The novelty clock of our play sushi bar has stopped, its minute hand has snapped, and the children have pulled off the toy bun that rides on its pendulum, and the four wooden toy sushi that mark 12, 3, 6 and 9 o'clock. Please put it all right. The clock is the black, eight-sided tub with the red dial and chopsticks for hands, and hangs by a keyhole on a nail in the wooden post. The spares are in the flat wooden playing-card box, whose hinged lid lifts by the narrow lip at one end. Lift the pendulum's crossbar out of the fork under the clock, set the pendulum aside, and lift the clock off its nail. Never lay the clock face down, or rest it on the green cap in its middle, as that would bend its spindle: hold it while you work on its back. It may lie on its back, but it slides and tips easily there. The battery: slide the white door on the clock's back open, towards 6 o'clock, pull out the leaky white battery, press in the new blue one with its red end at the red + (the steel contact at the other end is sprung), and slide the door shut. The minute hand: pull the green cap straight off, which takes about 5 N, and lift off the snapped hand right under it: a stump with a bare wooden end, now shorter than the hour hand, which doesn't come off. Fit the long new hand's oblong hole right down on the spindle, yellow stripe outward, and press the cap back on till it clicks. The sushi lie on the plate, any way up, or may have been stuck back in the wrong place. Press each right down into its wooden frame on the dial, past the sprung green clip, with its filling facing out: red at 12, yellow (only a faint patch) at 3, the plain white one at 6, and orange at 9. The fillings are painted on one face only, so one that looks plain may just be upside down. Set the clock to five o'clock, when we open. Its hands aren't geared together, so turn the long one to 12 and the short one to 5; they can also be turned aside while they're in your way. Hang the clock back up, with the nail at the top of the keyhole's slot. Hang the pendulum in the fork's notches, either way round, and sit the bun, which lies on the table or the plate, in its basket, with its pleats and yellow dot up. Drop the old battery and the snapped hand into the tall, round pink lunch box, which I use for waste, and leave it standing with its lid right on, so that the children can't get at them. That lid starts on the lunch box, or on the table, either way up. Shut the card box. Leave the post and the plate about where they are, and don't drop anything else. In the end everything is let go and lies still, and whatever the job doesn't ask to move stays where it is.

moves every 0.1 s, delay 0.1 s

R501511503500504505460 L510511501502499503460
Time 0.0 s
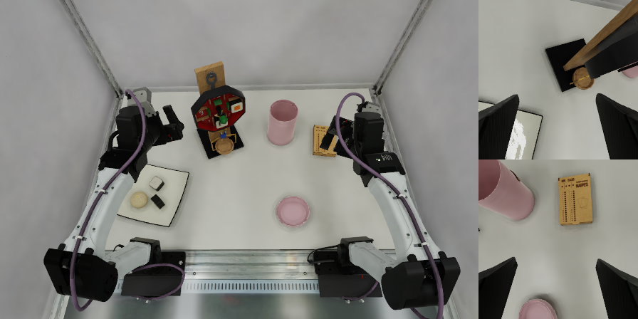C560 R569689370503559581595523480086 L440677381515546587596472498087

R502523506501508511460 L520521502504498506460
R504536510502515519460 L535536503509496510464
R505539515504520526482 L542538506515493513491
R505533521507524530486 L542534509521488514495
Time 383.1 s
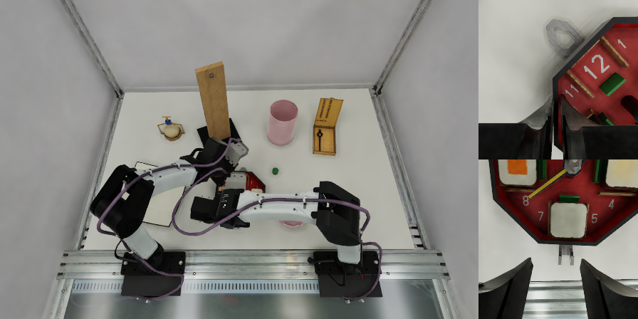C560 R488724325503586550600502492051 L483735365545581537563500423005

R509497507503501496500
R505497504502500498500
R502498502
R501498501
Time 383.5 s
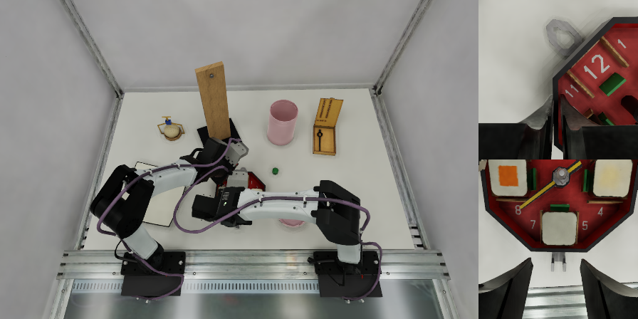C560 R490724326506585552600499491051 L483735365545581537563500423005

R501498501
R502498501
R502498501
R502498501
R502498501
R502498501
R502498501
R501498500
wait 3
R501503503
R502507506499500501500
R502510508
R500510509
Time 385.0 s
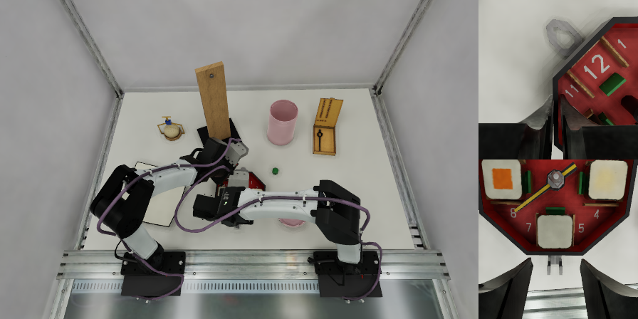C560 R492725327508585552599497490051 L483735365545581537563500423005

R495506506499499504500
R493506504499498504500
R493506504499498504500
R492507504499499504500
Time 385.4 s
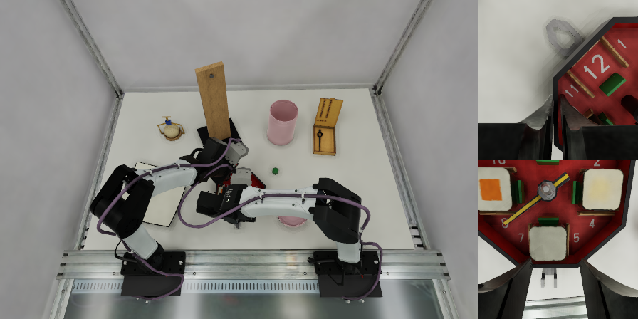C560 R493727330508585552599497489051 L483735365545581537563500423005

R493508504499499504500
R492506502498499504500
R493505500498499503500
R492503499498499503500
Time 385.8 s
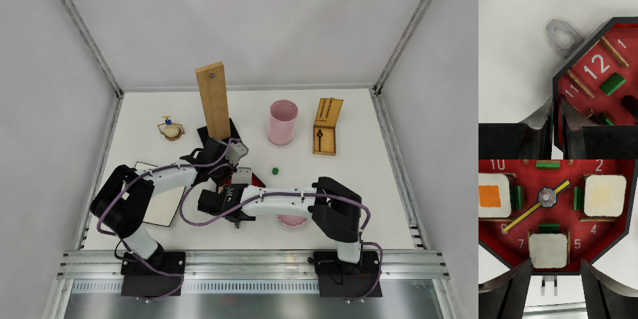C560 R493729331508585553599498489051 L483735365545581537563500423005

R493503498498499503500
R493503498498499503500
R493503498498499503500
R493503498498499502500
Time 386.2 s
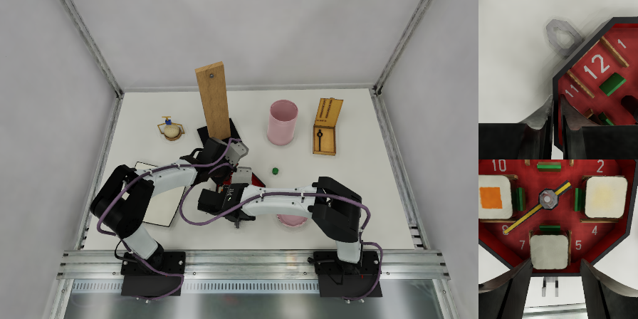C560 R493729331507585553599498489051 L483735365545581537563500423006

R494503498498499502500
R494503498498499502500
R495503498498499502500
R495503497498499502500
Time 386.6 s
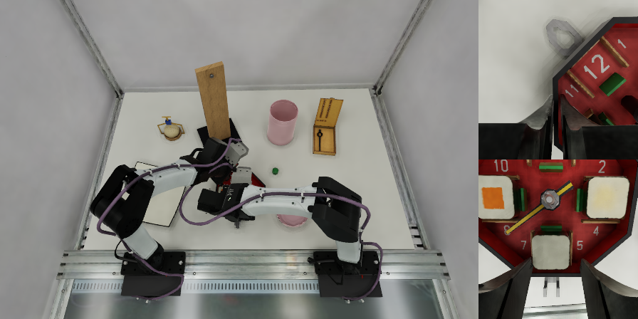C560 R492729332507585553599499490051 L483735365545581537563500423006

R495503497
R496503497
R496503497
R496503497
R496502497
R496502497
R496502497
R497503497
R497502497
R497502497
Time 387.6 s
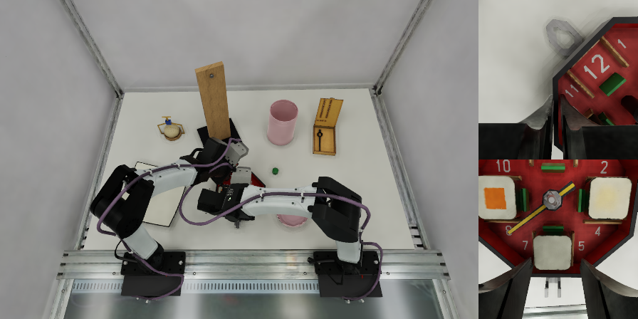C560 R492729332506585553599499490051 L483735365545581537563500423006

R497502497
R497502497
R497502497
R497502497
R498502498
R499501499
R499501499
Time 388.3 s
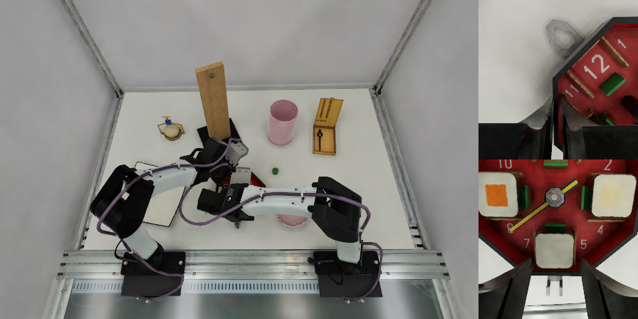C560 R491729331505585552600500490051 L483735365545581537563500423006

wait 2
R499504502
R499506503
R499508504
R500510505
R500512505
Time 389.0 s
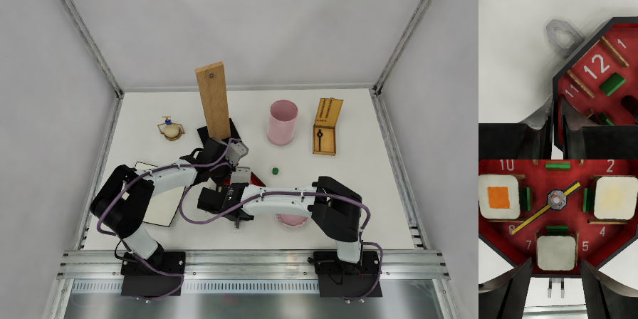C560 R491730332504585552600501490051 L483735365545581537563500423006

R500512505
R499510503
R499507502
R499505501
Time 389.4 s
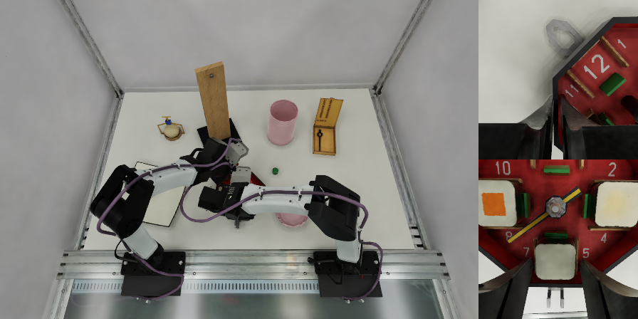C560 R491732333505586552599501490051 L483735365545581537563500423006

R500504500
R500504500
R501504500
R501504500
R501504500
R500504500
R501504500
R501504500
R500503500
R500503500
R500503500
R500502500
R500502500
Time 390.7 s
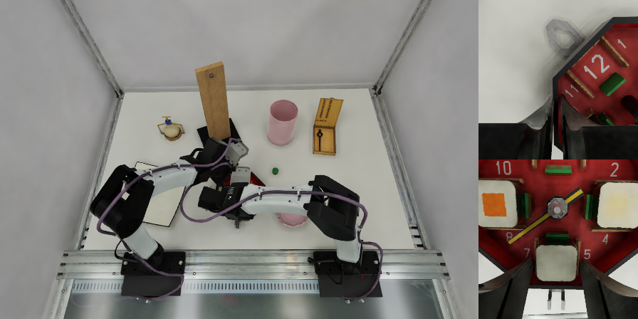C560 R491733333505586552600501490051 L483735365545581537563500423006

R500502500
R500502500
R500502500
R500502500
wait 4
R500500500500500501460
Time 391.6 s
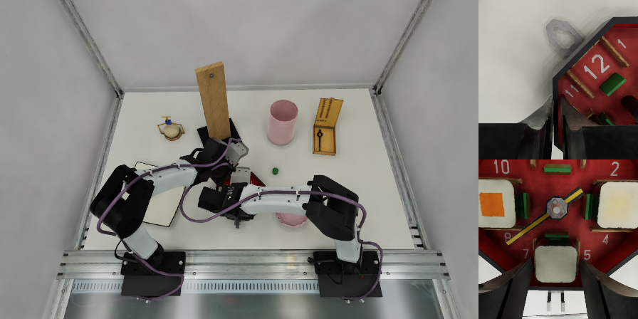C560 R491733333505586551600500490051 L483735365545581537563500423006

R500500500500500501460
R498500500500500502460
R498500500500501502460
R498500500501501502460
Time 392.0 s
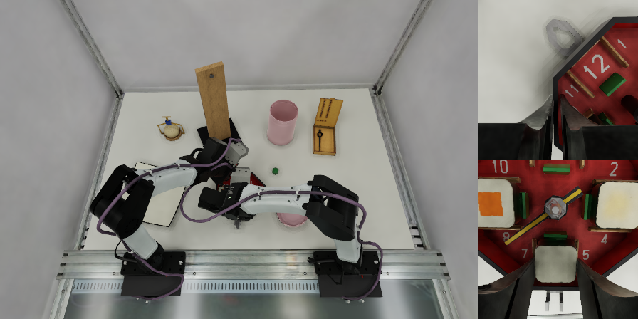C560 R491733333505586551600499491042 L483735365545581537563500423006

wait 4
R499499501
R499498501
R492486503502500505490
R492486503502500505490
R492487503502500505490
R492487503502500505490
R492487503502500505490
R492487503502500505490
R492487502502500505490
R492487502502500505490
R493487502501500505490
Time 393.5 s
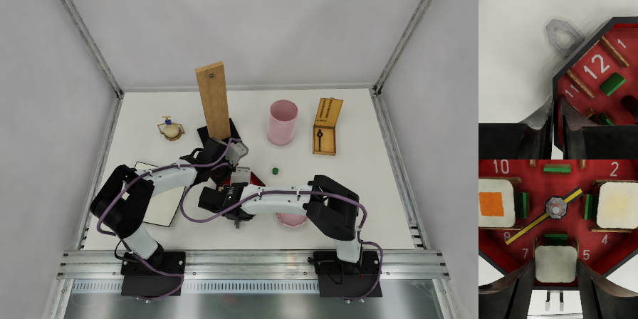C560 R491733333504586551600500491042 L483735365545581537563500423006

R494488503501500504490
R494489502501500504490
R494489503502500504490
R494489502501500504490
R494489503501500504490
R494489502501500504490
R494489502501500504490
R494489502502500504490
R494489503502500504490
R494489503501500504490
R496492502501500503490
R498497501500500501490
R500500500
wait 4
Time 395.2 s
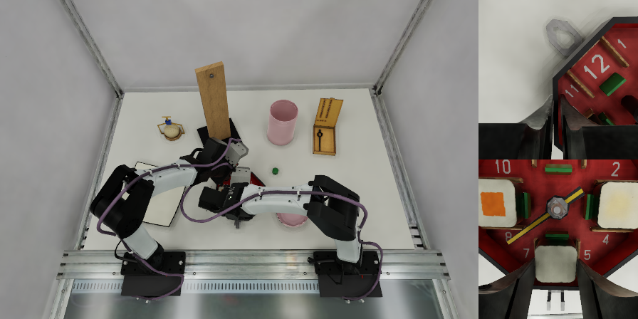C560 R491733333504586551600501491042 L483735365545582537563500423006

hold
hold
hold
R500495499
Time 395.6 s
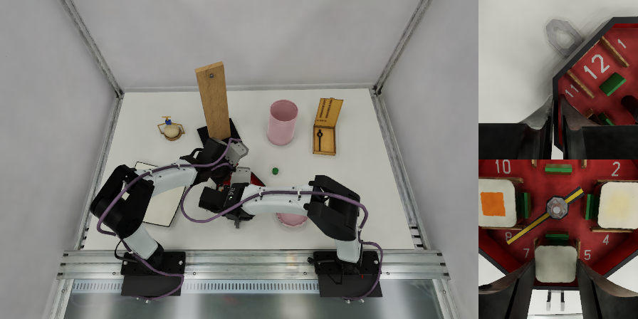C560 R491733333503586551600501491042 L483735365545582537563500423006

R500492499
R500492499
R500492499
R500492499
R500492499
R500493499
R500495499
R499496499
R499498499
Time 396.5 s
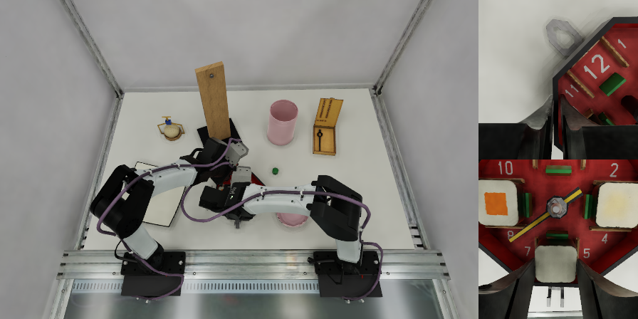C560 R491731333502586551600503491042 L483735365545582537563500423006

hold
hold
hold
hold
hold
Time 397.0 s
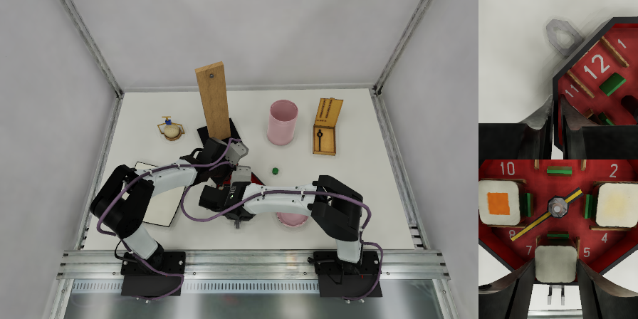C560 R491731333502586551600503491042 L483735365545582537563500423006

hold
R502503500
R503503500
R502503500
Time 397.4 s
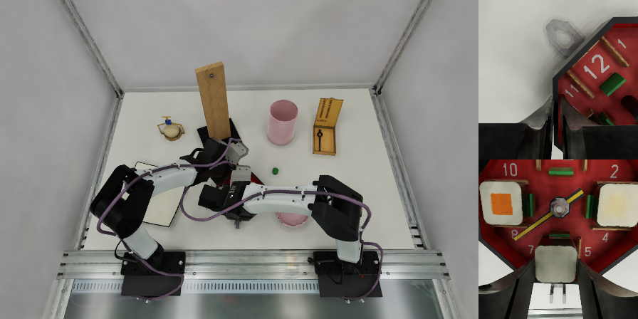C560 R491730333502586551600503491042 L483735365545582537563500423006

R502503500
R501503500
R501503500
R501503500
R501503500
R501503500
R501503500
R501503500
R501503501
R501503501
R501503501
R501503500
R501503500
R501503500
R501503500
R501503500
R501503500
R501503500
R501503500
R501502500
hold
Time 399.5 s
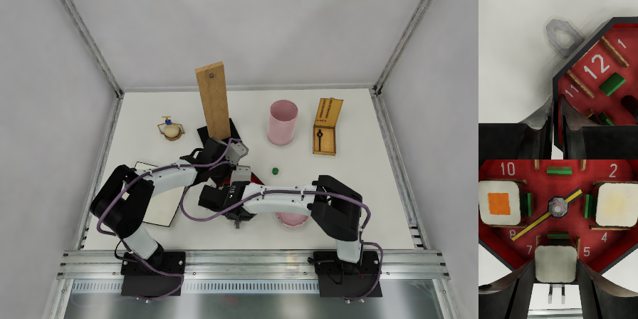C560 R491730333503586551600502491042 L483735365545582537563500423006

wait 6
R500500501
R500499501
R500497500
R500496500
R500495499
R500493500
R500492500
R501491500
R500489499
R499488499
R499486499
R498485498
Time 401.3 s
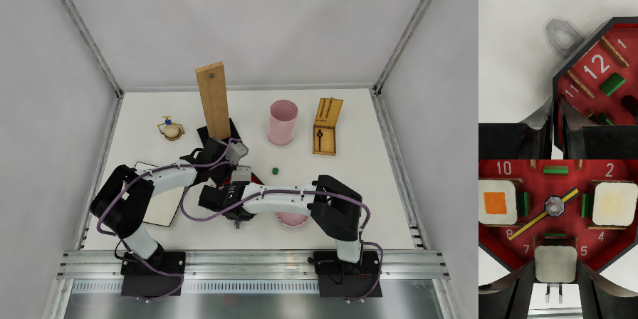C560 R492730333505586551600500490042 L483735365545582537563500423006

R497483497
R496480496
R495478495
R495477494
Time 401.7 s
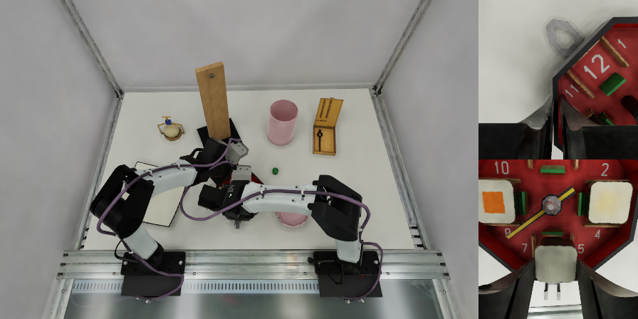C560 R492729332506586550599499490042 L483735365545582537563500423006

R495477493
R496476493
R496478493
R496480493
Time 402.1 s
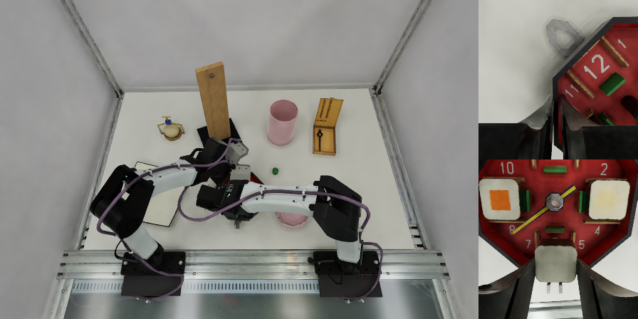C560 R491726332506586551599499490042 L483735365545582537563500423006

R496483494
R496484496500499503490
R496484497500500503490
R496484497501500504490
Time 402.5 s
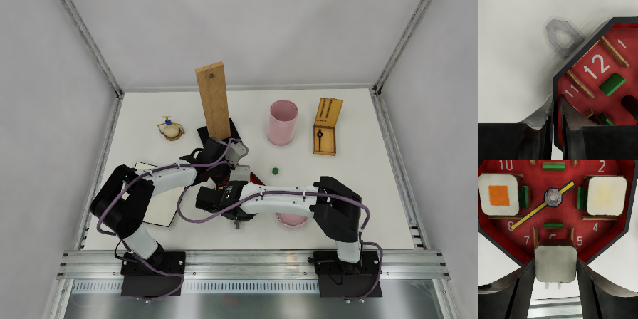C560 R492726331507586551599498490042 L483735365545582537563500423006

R496485497501500504490
R496486497501499504490
R496486497500499503490
R496486497500499503490
R496486497501499503490
R496486497501499504490
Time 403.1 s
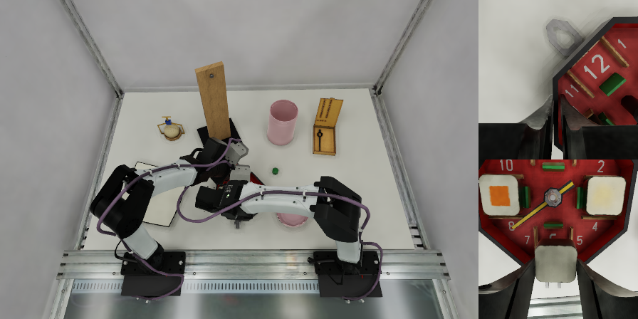C560 R492726331507586551599498490042 L483735365545582537563500423006

R495485497501499504490
R495486497501499504490
R495486497501499504490
R496486498501499504490
R496486498501499504490
R495477494501499504490 L500500500500500500523
R495468491501499504490 L500500500500500500523
R494458487501499504490 L501500500500500500520
R495451485501500504490 L506499498499501497500
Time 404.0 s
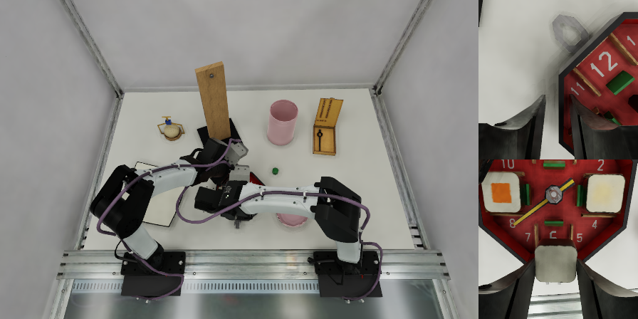C560 R491724330507586551599498490042 L481735365542582538564503423026

R496452485496501509490 L506499498498501497500
R498455485492502514490 L506499498498501497500
R499463489485502522490 L505499498498501497500
R496469492480502528490 L506498498498501497500
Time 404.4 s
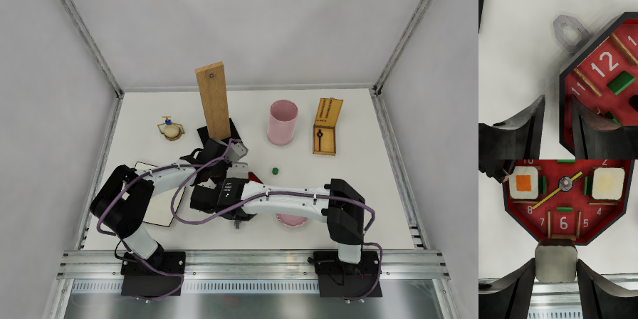C560 R489712326499588548599506490042 L481735365541582539564504423027

R497476500477503533490 L506499498498501497500
R495482504475502535490 L506498498498501497500
R491483504475499537490 L509492503500501495500
R488479504476497539490 L513485508502501494500
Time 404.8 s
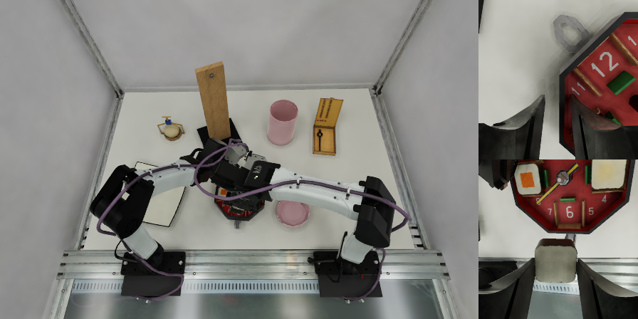C560 R493709330479593530593529476042 L481735365541582539564504423027

R487475506477496541490 L513478509503501493500
R489471508478496542490 L514471509505501492500
R491468510479496543490 L513472509505501492500
R493465511480495544490 L514473509505501492500
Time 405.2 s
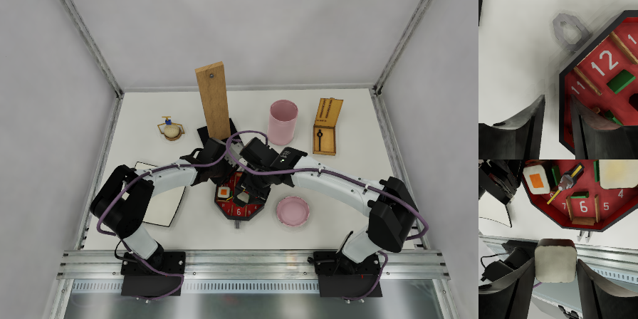C560 R495707336453587512578548460042 L481735365541583538564503423027

R496462511480495545490 L513474509505501492500
R499459512481495545490 L514474509505501492500
R503456513482495546490 L513475509504501492500
R506455514482495546490 L513475509504501492500
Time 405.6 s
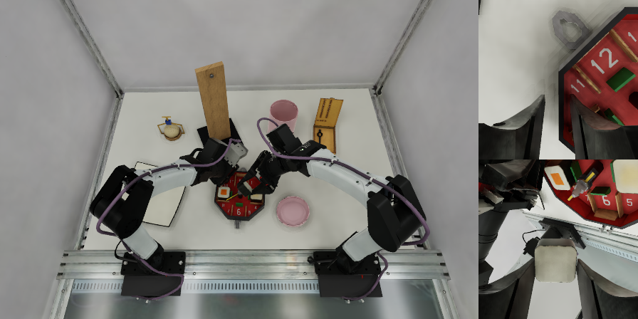C560 R499703343426568501556562445042 L481735364541583537564503423027

R511457514481495545490 L513476509504501493500
R515459515480495544490 L513476508504501493500
R515470510486494536490 L511469510504501493500
R513479504491492529490 L510461511504501493500
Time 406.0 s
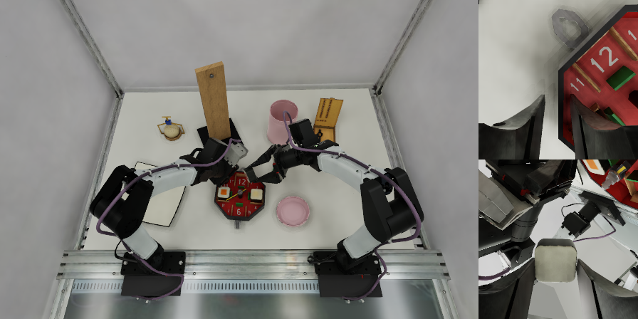C560 R504699351408539496530564429042 L480735364540584537564503423027

R507481497498491521490 L508454512503501493500
R503482493500491516490 L507447514503501492500
R502481492502493512490 L509443515504498484500
R502483492502493510490 L512443512504496477500
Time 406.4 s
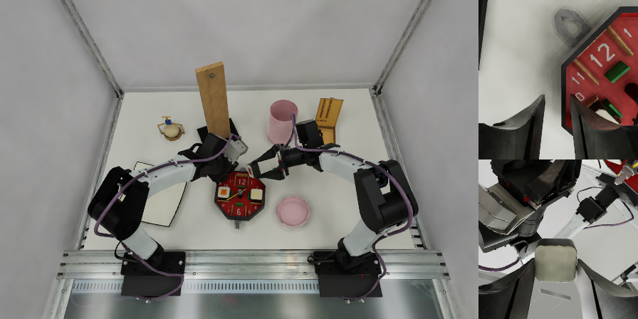C560 R505698353404529493525565428042 L479729365539585535564503423027

R503486492501494508490 L516446503505493468500
R503487492501494508490 L522447495505490460500
R503487492501495507490 L524450484504489455500
R503487492500495507490 L526449481504488452500
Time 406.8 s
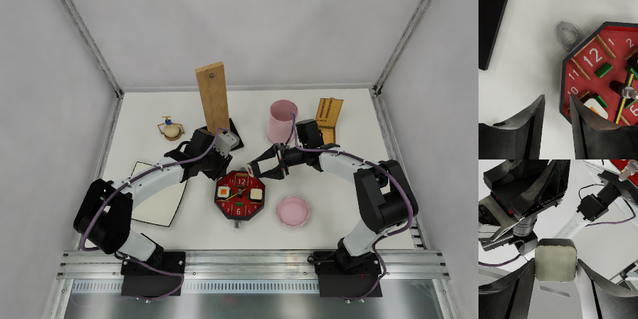C560 R505697353404528493524565428042 L479721362552575541570490429027

R503488492501495507490 L527442481506488450500
R503488492501495507490 L527435481507488449500
R503488492501495507490 L525429478508488448500
R503487493501495507490 L524425474508489448500
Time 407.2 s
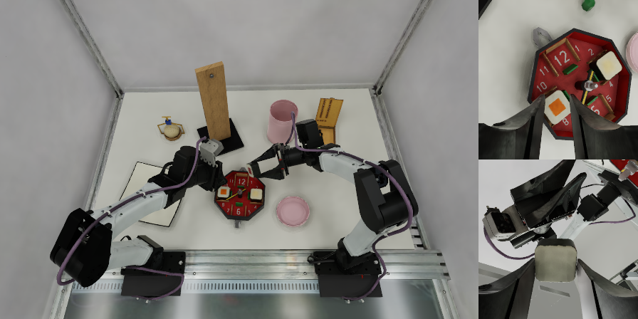C560 R505697353404528493524565428042 L480716354565557550573469439027

R503487493501495507490 L522421470508490448500
R502488493501495507490 L518418470508489449500
R502489494501495506490 L517422478507489453500
R502489494501496506490 L515429485506489457500
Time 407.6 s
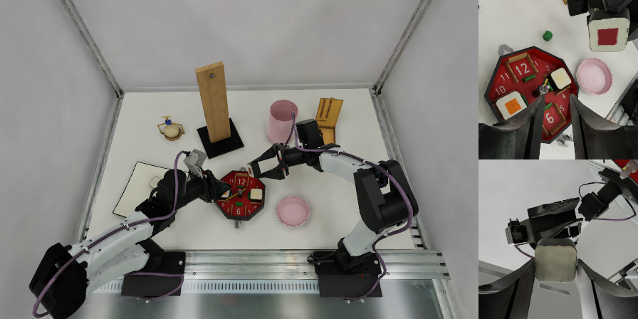C560 R505697352404527492524566429042 L484701342576523561561444444027

R502490494500496506490 L518446500504491467500
R502490494500496506490 L520460510503493476500
R502490494500496505490 L515465513503496482500
R502490494501496505490 L510466509504498484500
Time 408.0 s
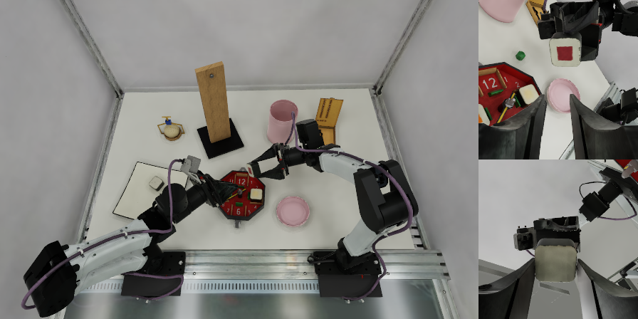C560 R505696352404526492524566429042 L489699342574513566557435450027

R502490494501496505490 L506460503506500484500
R502490494500496505490 L506455501508501483500
R502490494500496505490 L506459500507502485500
R502490494501496505490 L505462499506502486500
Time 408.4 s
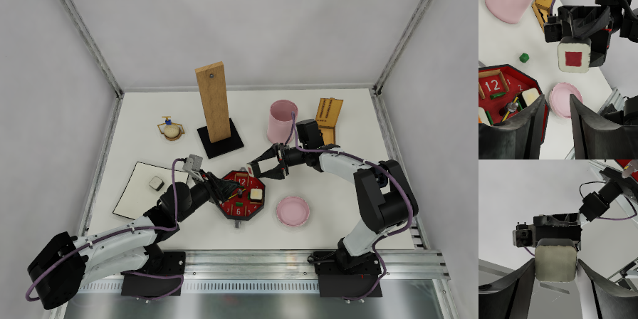C560 R505696352404526492524566429042 L490698343573511568556434451027

R502490494501496505490 L505464498506502487500
R502490494501496505490 L505465498505502488500
R502490494501496505490 L505465498505502488500
R502490494501496505490 L505465498505502488500
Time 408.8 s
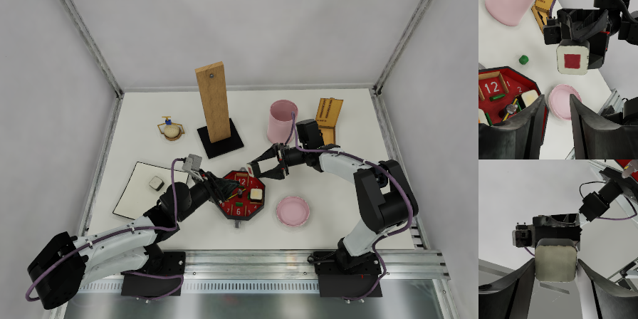C560 R505696352404526492524566429042 L489697343572510568556433451027

R502491494501496505490 L506466498505503488500
R502493496501497504490 L506466498505503488500
R502495497501498502490 L506466498505503488500
R501497498 L506466498505503488500
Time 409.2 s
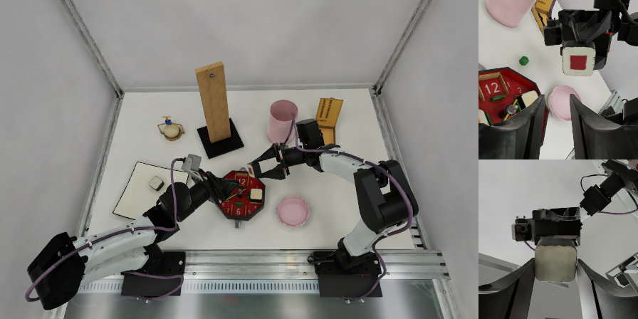C560 R505695351403523489523567429042 L489697344572510569556433451027

R501497498 L506466498505503488500
R501498498 L506466498505503488500
R501498499 L506466498505503488500
R501498499 L506466498505503488500
R501498498 L506467498505503489500
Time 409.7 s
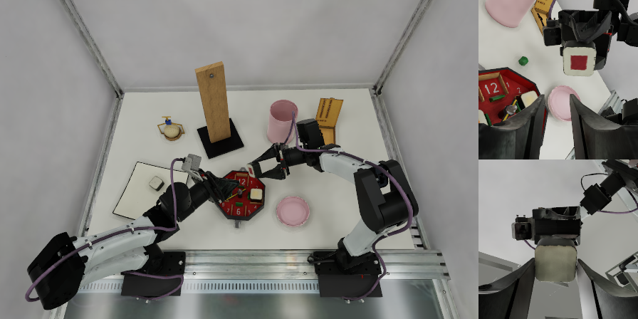C560 R505695351403522489523567429042 L489697344572509569555433451027

R501498499 L506468498505503489500
R501498499 L506468498505503489500
R501498499 L506468498505503490500
R501498499 L506469498505503490500
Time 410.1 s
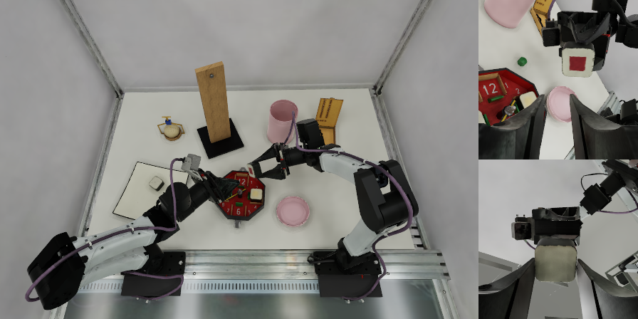C560 R505695351403522489523567429042 L489696344572509569555432451027

R500498498 L506469498506503490500
R500498499 L506469498506503490500
R500498499 L505469498505503490500
R500498499 L505470498505503490500
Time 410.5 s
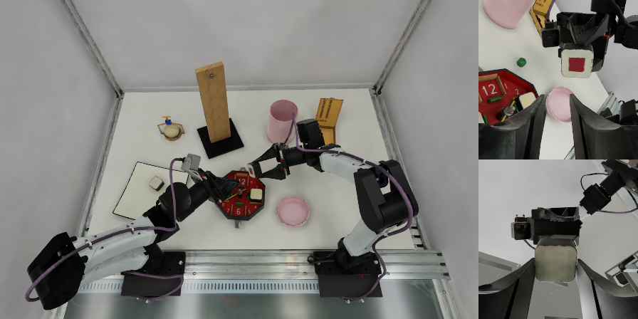C560 R506695351403522489523567429042 L489696344572508569555432451027

R500498499 L505471498505503491500
R500498499 L505471498505503491500
R500498499 L506471497505503491500
R500497499 L506471497505503491500
R500497500 L505471498505503491500
R500497500 L504471499505502491500
